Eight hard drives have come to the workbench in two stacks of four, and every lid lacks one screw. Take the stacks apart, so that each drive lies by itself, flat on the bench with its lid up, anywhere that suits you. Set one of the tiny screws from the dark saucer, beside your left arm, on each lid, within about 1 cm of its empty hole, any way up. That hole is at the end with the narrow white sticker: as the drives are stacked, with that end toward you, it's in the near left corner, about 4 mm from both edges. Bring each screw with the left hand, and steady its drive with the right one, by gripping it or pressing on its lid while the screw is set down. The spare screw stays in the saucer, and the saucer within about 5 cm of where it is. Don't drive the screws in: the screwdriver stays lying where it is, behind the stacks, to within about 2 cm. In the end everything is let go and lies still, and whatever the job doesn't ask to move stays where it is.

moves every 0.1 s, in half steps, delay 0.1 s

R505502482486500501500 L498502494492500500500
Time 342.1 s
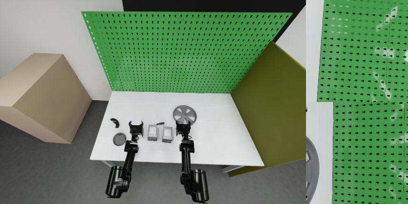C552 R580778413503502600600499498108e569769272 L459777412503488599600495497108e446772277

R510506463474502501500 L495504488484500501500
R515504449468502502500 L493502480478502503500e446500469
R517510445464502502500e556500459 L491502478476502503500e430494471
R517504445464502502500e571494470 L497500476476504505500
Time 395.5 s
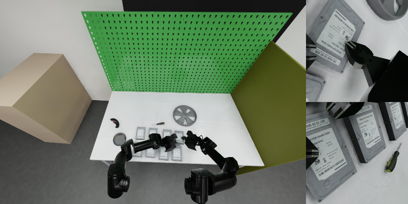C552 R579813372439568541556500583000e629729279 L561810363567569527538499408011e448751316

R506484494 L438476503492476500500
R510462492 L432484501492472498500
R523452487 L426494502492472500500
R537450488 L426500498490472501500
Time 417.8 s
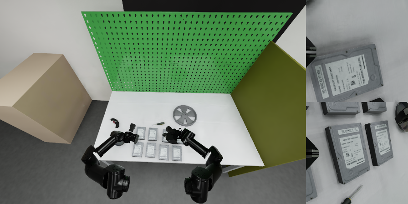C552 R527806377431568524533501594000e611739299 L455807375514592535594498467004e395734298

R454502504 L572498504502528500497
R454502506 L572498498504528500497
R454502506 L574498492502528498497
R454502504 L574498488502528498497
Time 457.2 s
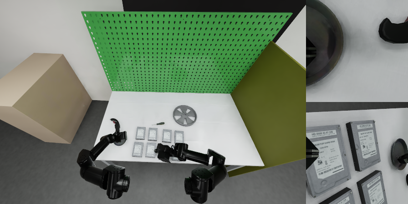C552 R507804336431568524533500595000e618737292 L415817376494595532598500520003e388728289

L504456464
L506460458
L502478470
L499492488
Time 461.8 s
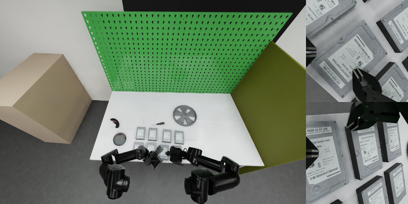C552 R535811332431568525533500594000e631726278 L515808325530591529569500428003e417755298

R502506494 L514506493
R502506496 L514510493500504498497
R502506496 L515510489
R500504494 L512510491
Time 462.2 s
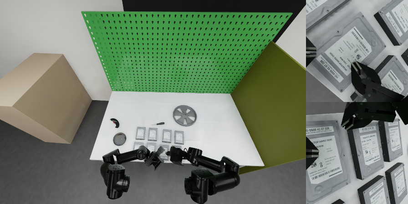C552 R535811332431568525533500594000e631726278 L517810324531591528567500426003e419756298

R500506494 L514510491500504500497
R502506494 L514512491
R500504496 L510508492
L506502496
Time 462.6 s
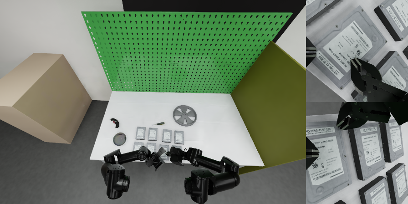C552 R535812332431568524533500594000e631726278 L519811323531591528566500425003e420757298

L506500496
L506500496
L504500496
L502500498
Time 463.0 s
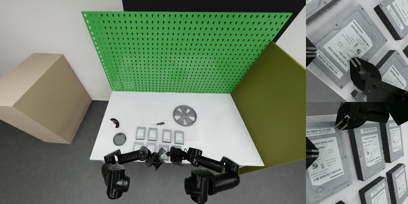C552 R535812331431568524533500595000e631726278 L519812323532591528566500425003e421757298

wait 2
R500502504 L504502502
R500506508 L506506508
R498504506 L504506508
R498502504 L500504504
hold
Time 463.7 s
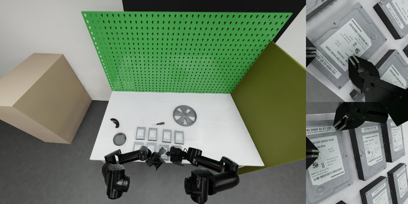C552 R535813332431568524533500595000e631726278 L520813323532591528566500425003e422757298

R500502502 L500504502
R500504502 L500504502
R500504500
R502504500 L500502500500500500514
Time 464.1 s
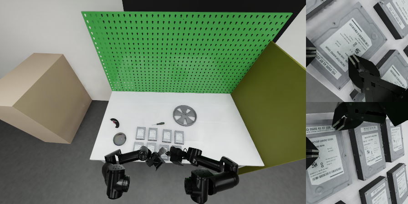C552 R535813332430568524533500595000e631727278 L520813324532591528566500425003e422757298

R502506500 L498502500500500500509
R502506500 L498500500500500500506
R502506500
R502506500 L498494500
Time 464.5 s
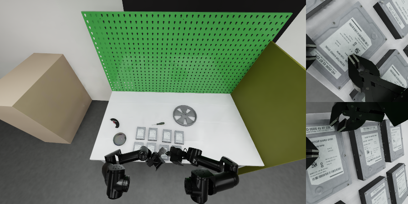C552 R535813332430567524533500595000e631727278 L520813324532591528566500425011e421757298

R502506500 L498486500
R502506500 L479476511500494500500
R502506500 L459470522500488500500
R508484498 L442476533500484502500
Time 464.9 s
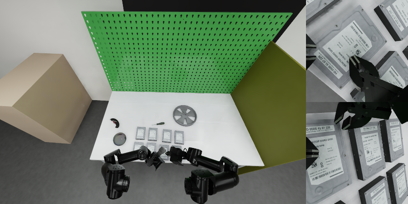C552 R535813332430567524533500595000e631726278 L516809325531591528569499427011e418755298

R514462495 L436484531500482502500
R526450497 L432492534500480500500
R536454498 L431498530498480500500
R528474501 L429500530498480502500
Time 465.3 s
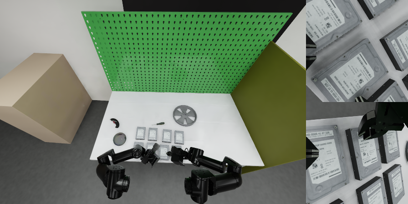C552 R538806330430568523532500595000e633722276 L503807331526591531578499437011e409751295

R512490503 L429498530498482502500
R502496504 L431498530498482500500
R502496504 L432498532500480500500
R502496504 L429500530500480502500
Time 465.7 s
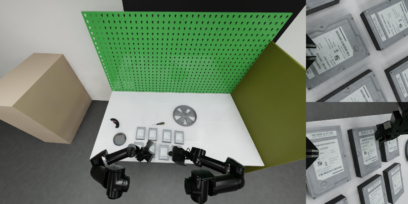C552 R540805330431568524532500595000e635720274 L489807337522592533586498448011e400745291

R502496504 L429500528498480502500
R500496502 L431500530498480502500
L430500532498480502500
L430500532498482500500
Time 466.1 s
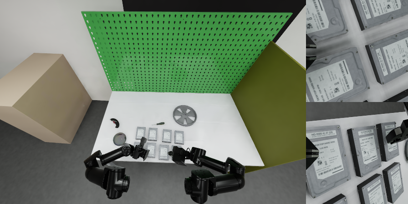C552 R540804330431568524533500595000e635719274 L476807342517593534592498461011e394739288

L428498532500480502500
L427500530500480502500
L429500530498480502500
L427500530498480502500
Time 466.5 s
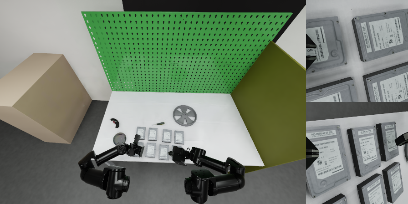C552 R540804330431568524533500595000e635719274 L462808348511593535597498474011e389733285

L430498532498480502500
L429500530498480502500
L430498532500482502500
L427500530498482502500
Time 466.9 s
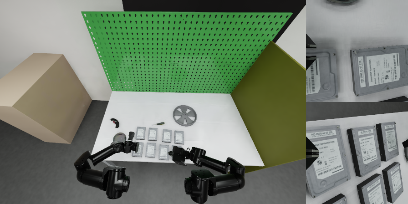C552 R540804330431568524533500595000e635719274 L449808354506594535599498487011e386728284

L430498532498480502500e492486490
L430498532500480502500e494490490
L429500530500480502500
L429500530498480502500
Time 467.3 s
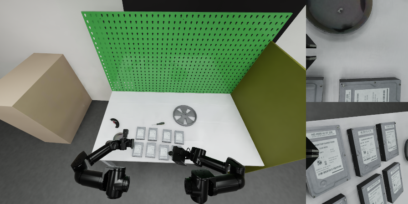C552 R540804330431568524533500595000e635719274 L435808360501594534600499501011e384724282

L433498529498482500500
L457496520500488500500
L463500518500490502500
L467502518500490500500
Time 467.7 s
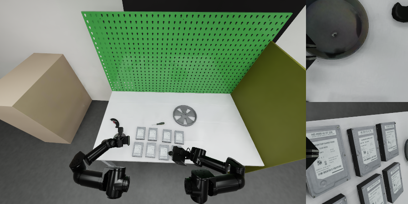C552 R540804330431568524533500595000e635719274 L425808364497594533599499511011e383723282

L467502518500490500500
L473502513500492500500
L485500511
L492504508
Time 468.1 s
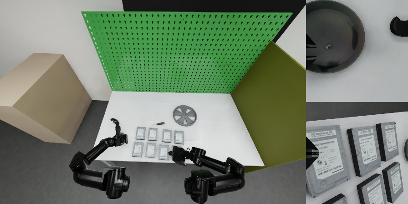C552 R540804330431568524533500595000e635719274 L419809366495595532599500516011e383723282

L494508506500498500500
L490510506
L490510505500496500500
L492510504
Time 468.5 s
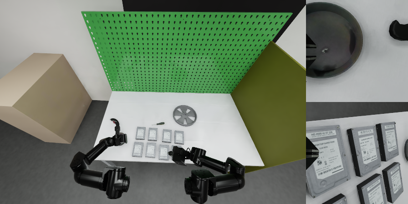C552 R540804330431568524533500595000e635719274 L417811367494594532598500518011e384724283

L492510504
L496508502
hold
hold
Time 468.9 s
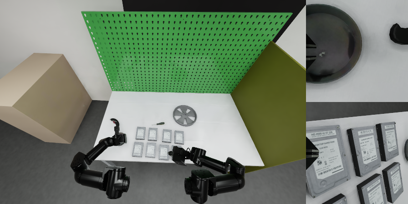C552 R540804330431568524533500595000e635719274 L416812368494595532598500519011e384725283

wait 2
L499506520500492500500
L496514538500486500500
L498516538500486498500
L498516530500490500500
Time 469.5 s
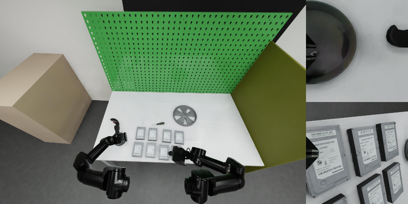C552 R540804330431568524533500595000e635719274 L416815373492595531597500526011e387729285

L497520516
L500522508
L500516502
L500508500
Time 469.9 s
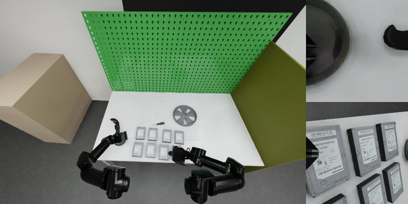C552 R540804330431568524533500595000e635719274 L415818375491595531596500528011e389732287

L500504500500500500488
L500502500500500500488
L500502500500500498495
hold
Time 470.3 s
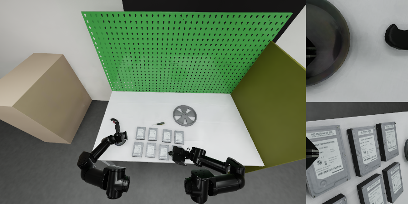C552 R540804330431568524533500595000e635719274 L415819375491595531596500528004e390733288

L500496500
L500492498
R504500500 L504470498
R506502500 L508450498502502500497
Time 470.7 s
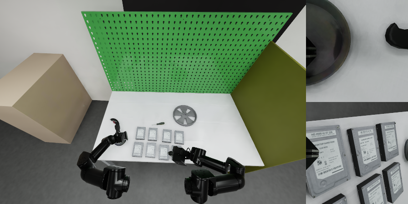C552 R540804330431568524533500595000e635719274 L416817374492595530596500528004e389732287

R510502499 L526446493502508500497
R512504499 L541454484502512502497
R516504499 L559472479502514500497
R516504497 L565486475502514498497
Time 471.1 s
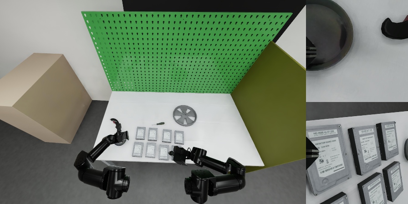C552 R542804331430568524533500595000e635718273 L424808372493594532598500521004e387729286

R518506497 L567496473502516498497
R518506497 L567500471502516500497
R518506497 L569502470500516498497
R518506495 L573502470500516498497
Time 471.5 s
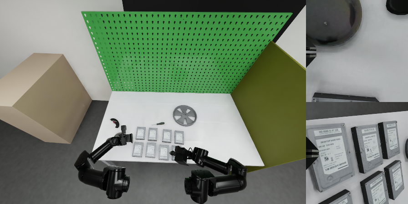C552 R545804331430567524533500594000e636717272 L437807367497594534599499510004e388730286

R518506495 L569500472502516500497
R518508495 L571500472502516498497
R518506495 L571500470500516498497
R518506495 L569502472500516498497
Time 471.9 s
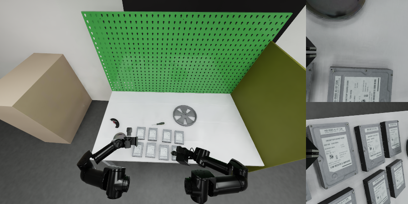C552 R548804331430567524533500594000e637716271 L450807361501594535600499499004e390734286

R518506495 L571500474502516498497
R518508495 L571498472502516498497
R518506495 L571498472500516498497
R518506495 L569498474502516498497e526534505
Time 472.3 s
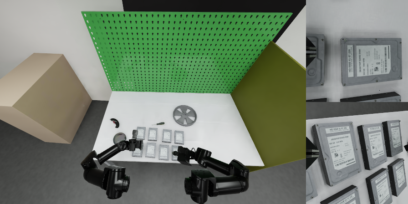C552 R551805331430567524533500594000e637715270 L464808356505593535599499488004e394740288

R518506495 L571498474502518498497e530536504
R518508495 L569500470500516498497
R518508495 L569498472502514498497
R518506493 L571498472502516498497
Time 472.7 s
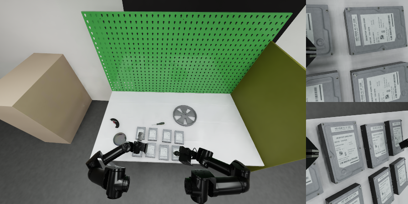C552 R554805331430567524533500594000e638714269 L477808351509593536597499478004e400746289

R518506493 L569498472500516498497
R518506495 L569498474502516498497
R518506495 L571498474502518498497
R516506495 L569498472500516498497
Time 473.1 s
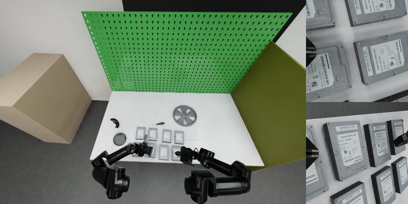C552 R557805331430567524533500594000e638713268 L491807345514593535594498466004e407751292

R518508495 L569498474502516500497
R518508495 L569500474502516500497
R518508493 L569500472502516498497
R516508493 L567498475502516498497
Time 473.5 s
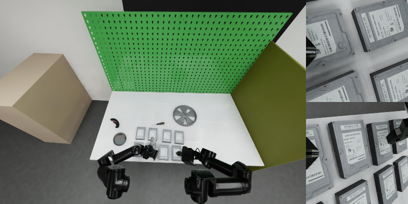C552 R560806331430567525533500594000e638712268 L504807340518592535590499456004e415756294

R516510493 L569500472500516500497
R516510495 L567498475500514500497
R516512495 L567498475502516498497
R516512495 L569500474502516498497
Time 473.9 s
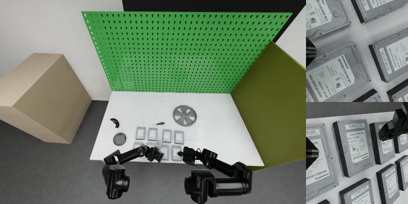C552 R563807331430567525533500594000e638712267 L517807335522592533584499446004e425759297

R514512493 L567500473500516500497
R512514493 L567498473502516500497
R512516493 L569498474502516498497
R510514494 L567500473502516498497
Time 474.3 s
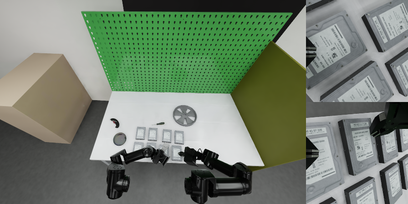C552 R566809330431568525533499594000e638712267 L531807329526591531578499437004e435761300

R506512494 L567500475502516500497
R504512494 L563500475500514500497e549494524
R500510494 L541498484500508500497e529490523
R500508494 L531502488502508500497
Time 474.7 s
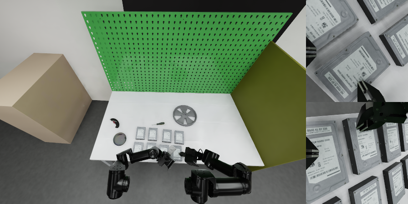C552 R567810330431568525533500594000e638713267 L542807324529591529572499431004e444761303

R500508496 L531506488502508500497
R500508494 L533504486500508500497
R500508494 L527504489500508500497
R500506494 L516502495
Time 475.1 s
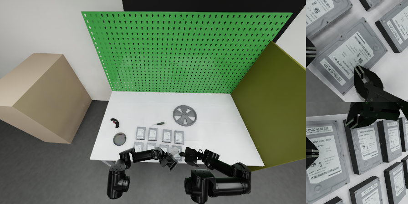C552 R568811330431568525533499594000e638713267 L548808322531591529568500427004e448761305

R500506494 L510506495
R498506494 L510510497e505490516
R498506494 L512512495500502498497e505488518
R498506496 L510510497500504500497
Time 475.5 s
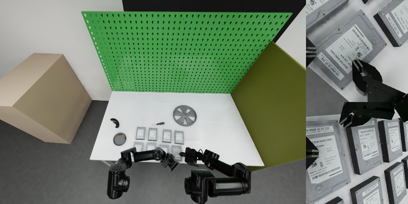C552 R568811330431568525533500594000e638713267 L550810321532591528567499426004e450760306

R500506496 L508510498
R500504496 L512510495500504500497
L508506498
hold
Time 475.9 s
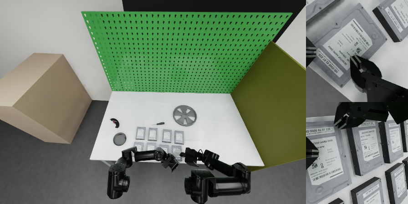C552 R568812330431568524533500594000e638714267 L552812321532591528566500425004e452759307

hold
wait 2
R500504504 L502502504
R500506506 L503506510
R500504504 L501506510
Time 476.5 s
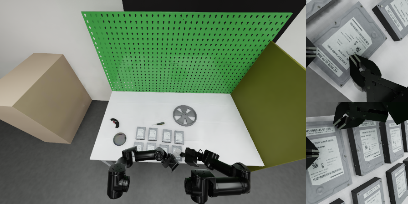C552 R568813330431568524533500594000e638714268 L552812321532591527565500424004e452759307

R498502502 L500504504
R500502502 L500504500
R500504500
L500504500
